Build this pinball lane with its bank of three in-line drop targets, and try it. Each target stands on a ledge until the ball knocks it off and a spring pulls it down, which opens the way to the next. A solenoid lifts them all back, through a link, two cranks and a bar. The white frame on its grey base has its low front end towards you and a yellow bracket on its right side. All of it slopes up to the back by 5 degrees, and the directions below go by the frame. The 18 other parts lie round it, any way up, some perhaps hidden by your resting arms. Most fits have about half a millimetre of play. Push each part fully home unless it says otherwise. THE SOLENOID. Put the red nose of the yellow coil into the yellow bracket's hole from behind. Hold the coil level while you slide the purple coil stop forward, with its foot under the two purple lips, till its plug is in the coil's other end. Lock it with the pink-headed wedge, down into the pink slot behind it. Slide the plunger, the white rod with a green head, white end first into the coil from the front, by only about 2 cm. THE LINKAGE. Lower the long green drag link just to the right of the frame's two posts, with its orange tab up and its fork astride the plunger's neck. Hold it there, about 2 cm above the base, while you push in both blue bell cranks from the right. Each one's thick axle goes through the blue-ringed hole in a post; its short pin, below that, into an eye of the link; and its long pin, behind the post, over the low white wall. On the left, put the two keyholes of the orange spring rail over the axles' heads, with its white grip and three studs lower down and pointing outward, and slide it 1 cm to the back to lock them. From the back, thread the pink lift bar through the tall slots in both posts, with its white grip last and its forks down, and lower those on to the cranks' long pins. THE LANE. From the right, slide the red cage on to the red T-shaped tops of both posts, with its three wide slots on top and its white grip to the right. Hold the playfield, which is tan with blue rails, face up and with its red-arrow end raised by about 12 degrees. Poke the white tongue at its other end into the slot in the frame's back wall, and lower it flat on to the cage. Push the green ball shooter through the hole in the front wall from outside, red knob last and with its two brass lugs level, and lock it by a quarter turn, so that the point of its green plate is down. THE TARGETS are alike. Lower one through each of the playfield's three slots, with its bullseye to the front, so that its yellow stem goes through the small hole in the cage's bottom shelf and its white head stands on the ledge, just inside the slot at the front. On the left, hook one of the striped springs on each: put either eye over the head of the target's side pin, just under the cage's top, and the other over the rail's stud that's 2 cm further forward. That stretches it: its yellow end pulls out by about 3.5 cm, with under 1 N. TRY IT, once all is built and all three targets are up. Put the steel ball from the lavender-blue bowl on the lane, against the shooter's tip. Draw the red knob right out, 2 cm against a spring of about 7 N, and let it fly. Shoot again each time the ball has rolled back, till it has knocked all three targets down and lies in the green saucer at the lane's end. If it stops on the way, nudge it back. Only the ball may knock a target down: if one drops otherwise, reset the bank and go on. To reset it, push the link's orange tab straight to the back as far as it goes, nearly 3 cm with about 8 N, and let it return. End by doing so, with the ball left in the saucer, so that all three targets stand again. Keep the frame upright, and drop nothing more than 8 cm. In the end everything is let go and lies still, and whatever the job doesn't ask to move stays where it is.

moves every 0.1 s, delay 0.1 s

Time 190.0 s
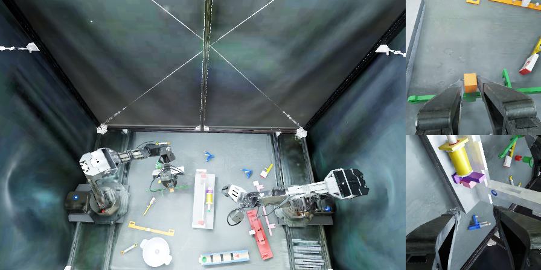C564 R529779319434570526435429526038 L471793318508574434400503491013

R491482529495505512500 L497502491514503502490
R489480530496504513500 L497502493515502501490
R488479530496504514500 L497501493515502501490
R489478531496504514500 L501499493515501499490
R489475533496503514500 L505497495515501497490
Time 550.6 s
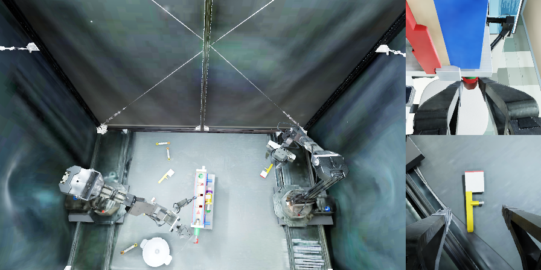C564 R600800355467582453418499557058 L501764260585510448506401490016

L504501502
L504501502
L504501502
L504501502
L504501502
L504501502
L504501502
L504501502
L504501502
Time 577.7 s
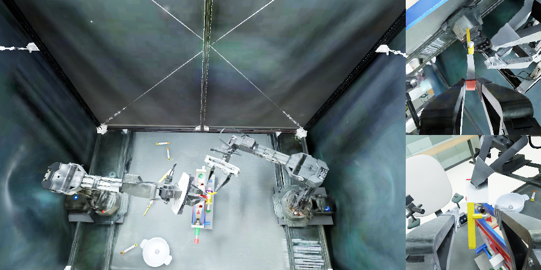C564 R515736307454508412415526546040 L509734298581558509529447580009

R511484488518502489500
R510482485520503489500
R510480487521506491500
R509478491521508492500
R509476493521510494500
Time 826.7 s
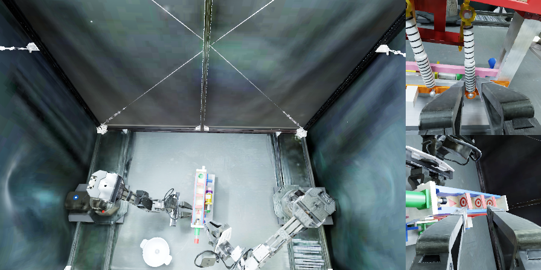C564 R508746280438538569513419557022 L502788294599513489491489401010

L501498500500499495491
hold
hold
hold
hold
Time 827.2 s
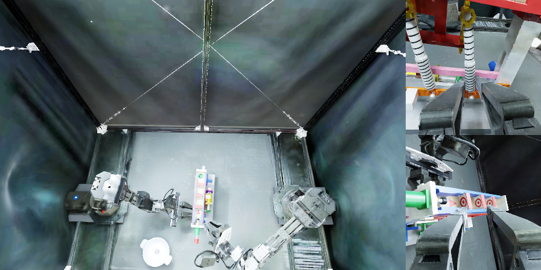C564 R508746280438538569513419557022 L502788294599509490491489401010

hold
hold
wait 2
L500500500500500500514
L500500500500500500512
L500500500500500500509
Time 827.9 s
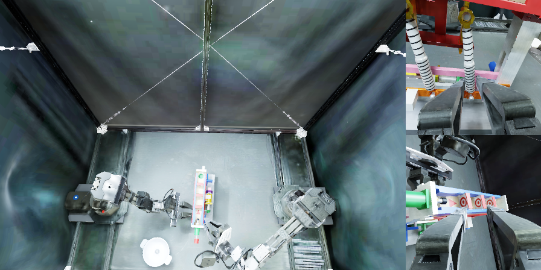C564 R508746280438538569513419557022 L502788294599508490491490401016

hold
L500502500
L499502500
L499502500
L499502500
L499502500
L499502500
hold
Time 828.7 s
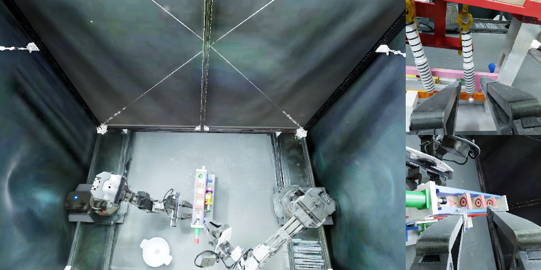C564 R508746280438538569513419557022 L502787294599508490491490401021

hold
hold
hold
R508498499503497500500 L494499501500500500517
R516496497507495501500 L488499501500500500517
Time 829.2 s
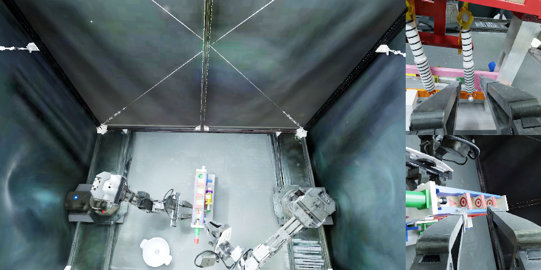C564 R508746280438538569513418556022 L502788294599508490491490401024

R527492495512491502500 L477499502500500500510
R534490494515488503500 L469499503
R536489494517486504500 L472499493503504504500
R535490496517486505500 L478500482506507509500
R526493496517485506500 L484500472509511513500
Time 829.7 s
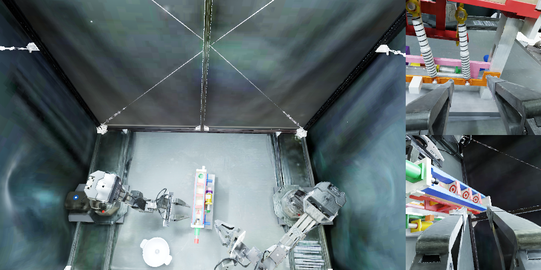C564 R520743278427522564508409540022 L493786293599510488489491401037

R517496496516485507500 L486501468511512515500
R506501492516484506500 L483501468513513515500
R499504490515483505500 L482499468513514514500
R490510486515482504500 L480496471513514513500
R484514484515482503500 L479495473514514512500
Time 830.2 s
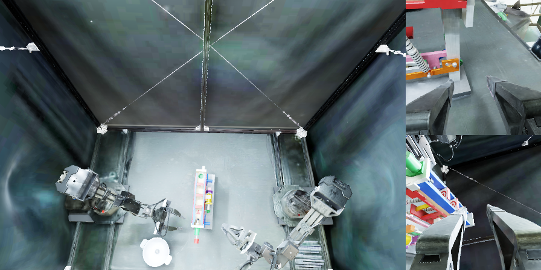C564 R523742275412501547509403520022 L486785279590534473471504405037

R477522483514483500500 L477494476513514511500
R473530486514484497500 L475494479513514510500
R480525491511489497500 L483495487509510507500
R482528492510490495500 L482495488510510507500
R482533490510489494500 L479495488512511508500
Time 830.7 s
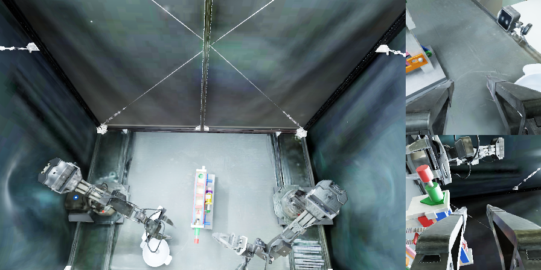C564 R514749267403494524507400504022 L476783270578552465451515414037

R486528495507492495500 L485496490508508506500
R489526498506494495500 L484497491509509507500
R491527498507493494500 L481497491511510508500
R492528499507494494500 L478496490514513509500
R493525501505495495500 L478497491516514509500
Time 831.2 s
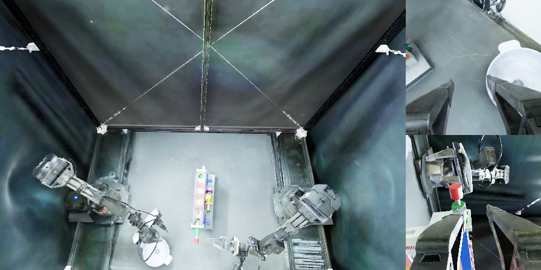C564 R508758262400498510501400494022 L467781266565566462436521426037

R497517502503498497500 L481497493516514509500
R499512504 L482498494515514510500
R501508505 L485498493515514510500
R501507505 L487499493514514510500
R500507505 L491502491515514511500
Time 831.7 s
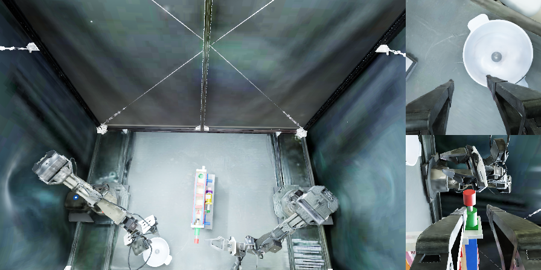C564 R507762261400500506499400490022 L458780263546582467418525448037

R500507505 L495505490515513511500
R501506505 L500508488515513512500
R501505505 L503511487515514512500
R501506505 L505513486514514512500
R501505505 L505515485514513513500
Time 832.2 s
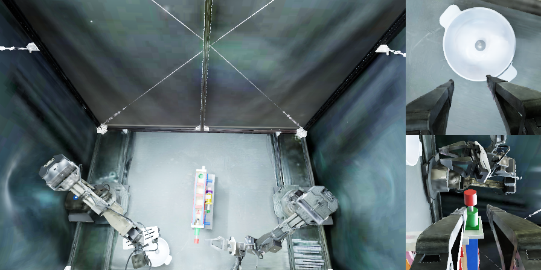C564 R507762261400500506499401490022 L456783258526594479406520473037

R501505505 L504511489509508509500
R501506505 L503510490508507508500
R501505505 L504509491507508507500
R501506505 L504510491507508507500
R501506505 L504509492506507506500
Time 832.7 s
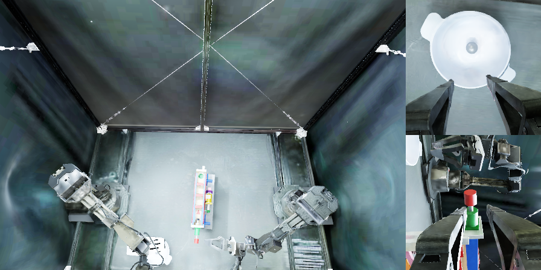C564 R507762261400500506499401490022 L456788254510599491401509491037

R501505505 L503508493506505506500
R501506505 L502507493505505505500
R501506505 L502506494504504504500
R501505505 L503506495504504504500
R501506505 L503507495504505505500
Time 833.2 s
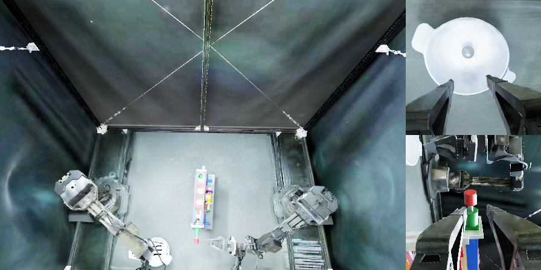C564 R507762261400500506499401490022 L456790251503600497400503498037

R501505505 L503505496503504504500
R501506505 L502503497
R501505505 L502502498
R501505505 L502501497
R501505505 L502501498
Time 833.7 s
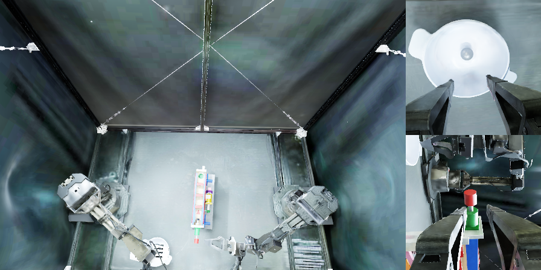C564 R507762261400500506499401490022 L457791251499600500400499502037

R501505505 L501502498
R501505505 L502502498
R501506505 L502502498
R500503504 L502502498
R499502503 L502502498
R499501502 L502501498
R499501502 L502501498
R500501501 L502501498
R500501501 L502501498
R500501501 L502501498
L502501498
R499501502 L502501498
L502501498
L501512498
L500523499
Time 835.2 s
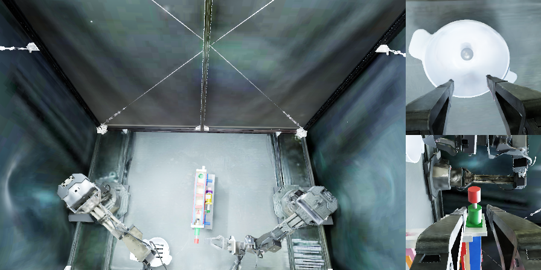C564 R507764263400501507498401490022 L457792251499600500400499502037

L499529500
L497530502
L496522503
L497519503
L497518503
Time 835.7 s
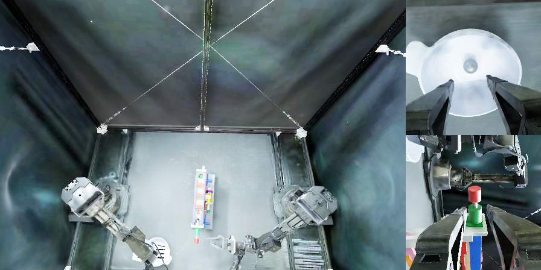C564 R507764263400501507498401490022 L458800250500600499400500502037

L497516503
L497515503
L497514503
L497514504
L497511503
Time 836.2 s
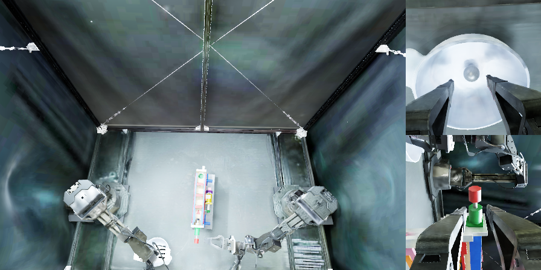C564 R507764263400501507498401490022 L458805250500600499400500502037

L497511504
L497512503
L497512504
L496509504
L497506504
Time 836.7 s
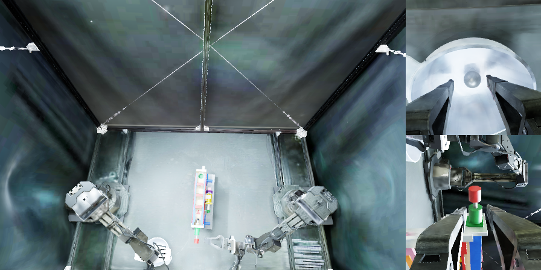C564 R507764263400501507498401490022 L458808250500600499400500502037

L497505504
L497505504
L497505504
L497505504
L497505504
L497505504
L497503503
L499502502
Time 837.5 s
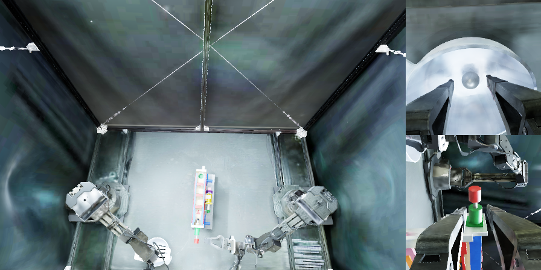C564 R507764263400501507498401490022 L457809250499600499400499502037

hold
hold
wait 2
L500500500500500500463
L500500500500500500463
L500500500500500500477
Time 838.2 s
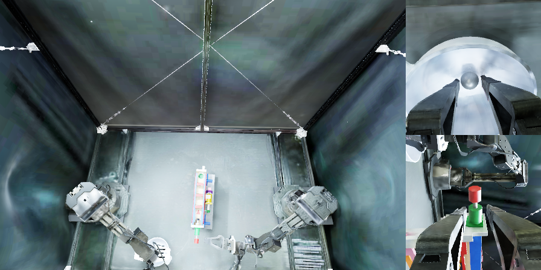C564 R507764263400501507498401490022 L457809250499600500400499502023

L500500500500500500480
L500500500500500500480
L500500500500500500480
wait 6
L499488501
L499475501
L502461499
L505452496498500498490
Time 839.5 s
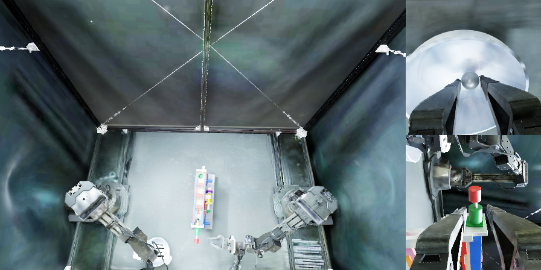C564 R507764263400501507498401490022 L455805252497600502400497502021

L512449497497499497490
L517449500497499498490
L530450509496499499490
L541449516494498499490
L545451523493498499490
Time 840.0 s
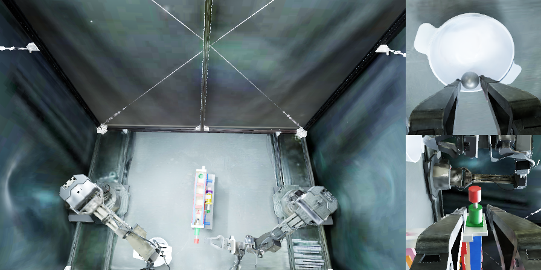C564 R507764263400501507498401490022 L461789253496600500400496504021

L544452525493498499490
L540452528494499499490
L537454530494500499490
L534454534494500499490
L532454538493501498490
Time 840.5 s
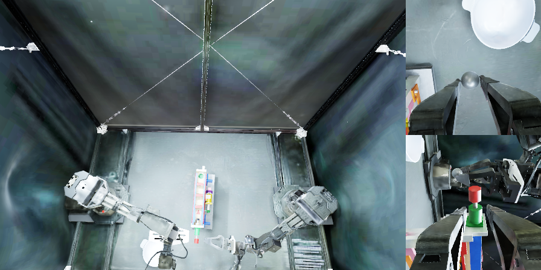C564 R507764263400501507498401490022 L477770266495600492400495505021

L530453541493501497490
L529454542494501497490
L530462533495501497490
L529471524496501497490
L525477515497501497490
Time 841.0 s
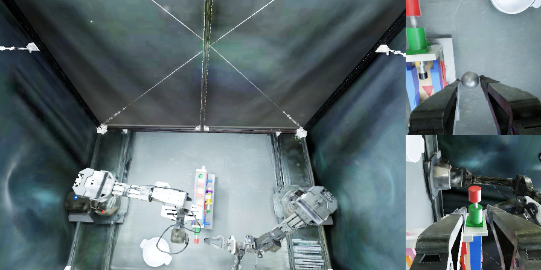C564 R507764263400501507498401490022 L490754282496599485400497508021

L517483509
L516489504
L517492501
L517493501
L515493501
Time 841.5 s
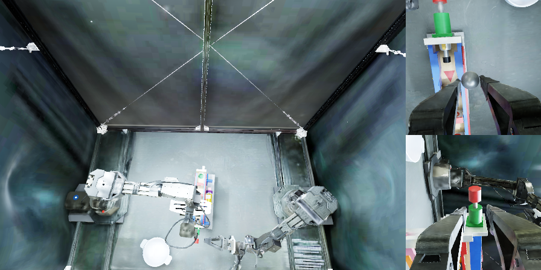C564 R507764263400501507498401490022 L497751285497599483400498509021

L511493501
L510493501
L510493502
L510493502
L510493502
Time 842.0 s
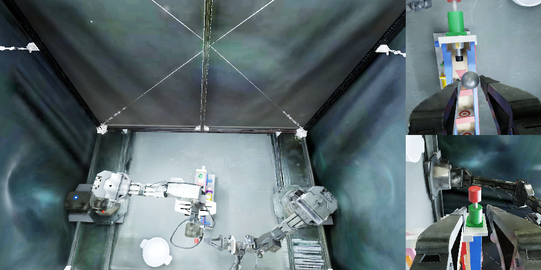C564 R507764263400501507498401490022 L502751285496599483400498509021

L508492502
L505492501
L503492501
L502493501
L502492501
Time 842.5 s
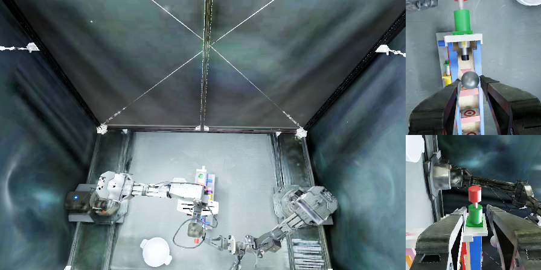C564 R507764263400501507498401490022 L503752285496599483400498509021

L502492501
L502492501
L502492501
L501492501
L502492501
L501492501
L501492501
L501492501
L501492501
L501492501
L501492501
L502492501
L501492501
L501492501
L501492501
L501492501
L501492501
L501493502
L501493501
L500494500
L500495500
L500496500
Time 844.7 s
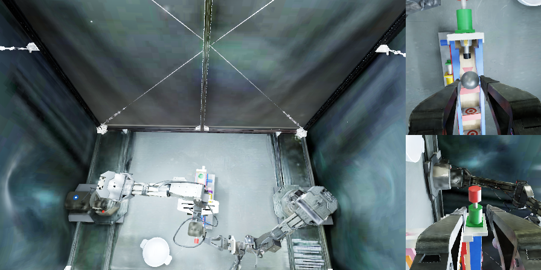C564 R507764263400501507498401490022 L504751285497598483400499509021

L499496500
L500497500
L500503501
L500506502
L499508502
L498506502
L497505502
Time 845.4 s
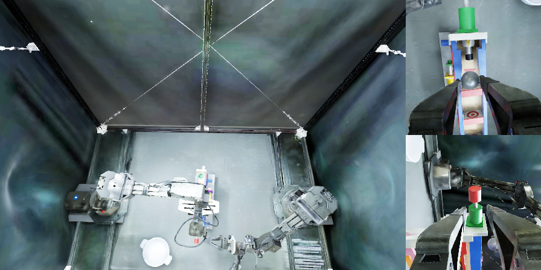C564 R507764263400501507498401490022 L505753285498598482400499508021

L497505503
L497502502
L497502502
L497503502
L497502502
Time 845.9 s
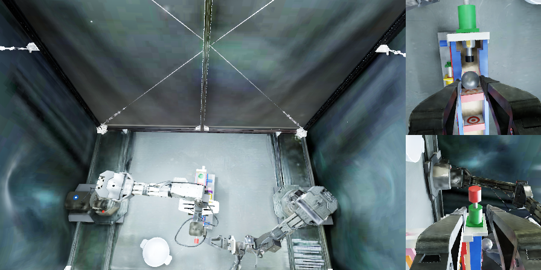C564 R507764263400501507498401490022 L505757286498598482400499508021

L498499502
L497497501
L497497501
L497497501
L497496501
L497496501
L497496501
L497496501
L497496501
L498497501
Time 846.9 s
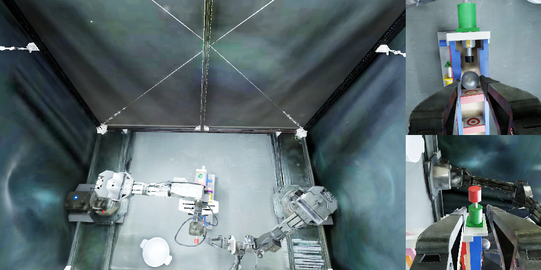C564 R507764263400501507498401490022 L504757286498598482400499508021

hold
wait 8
L499500500500499500514
L499500500500499500512
L500500500500499500510
hold
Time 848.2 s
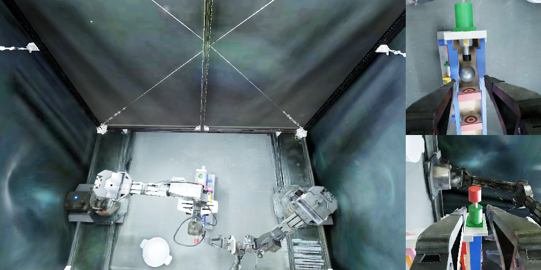C564 R507764263400501507498401490022 L504756286498598482400500508031

hold
hold
hold
hold
hold
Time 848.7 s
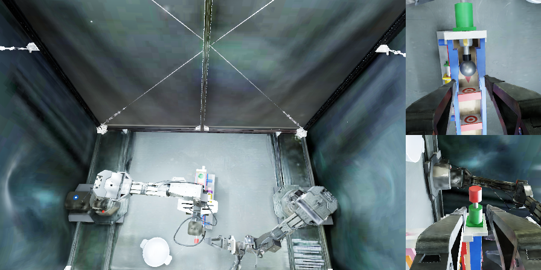C564 R507764263400501507498401490022 L504756286498598482400500508032

hold
R494500501499500500516 L501490499
R488500502500500500516 L500478498
R484500503499500500509 L500474499500494497500
R482498502 L499479499500489495500
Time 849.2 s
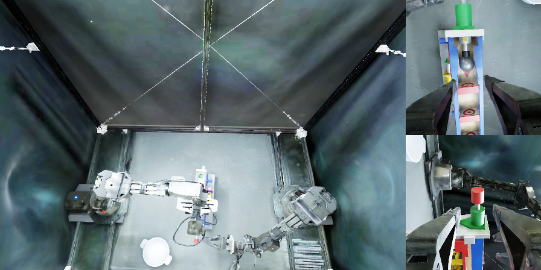C564 R504764264400502507497401489037 L503751286499598483400500505032

R481498501 L498484500500484493500
R481498500 L496486502499482491500
R487497500 L496490502499481492500
R493497499 L496492503500481492500
R497496498 L495493502500481492500
